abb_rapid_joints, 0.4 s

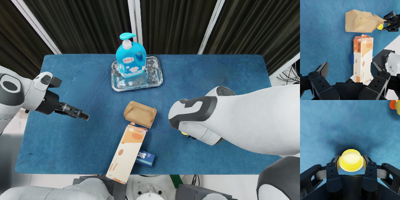R joints 13 9 8 -159 40 161 -8, 316 -118 20, -14 20 -97, -82 -58 0, 43. L joints 1 -21 32 -158 -21 115 9, 283 302 187, -7 -62 -78, -19 -76 62, 82. Camera 117 19 863, 36 5 -93, 11 -99 -1
T_ROB_R: MoveAbsJ [13.4,9.2,8.4,-159.3,40.3,160.9,-7.8], vmax, fine, tool0;
T_ROB_R: g_MoveTo 43.4;
T_ROB_L: MoveAbsJ [1.3,-21.2,31.8,-158.5,-21.4,114.7,9.5], vmax, fine, tool0;
T_ROB_L: g_MoveTo 82.4;

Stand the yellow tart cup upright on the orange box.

T_ROB_R: MoveAbsJ [15.5,-1.2,8.6,-161.4,31.8,152.9,1.7], vmax, fine, tool0;
T_ROB_R: g_MoveTo 3.4;
T_ROB_L: g_MoveTo 82.5;
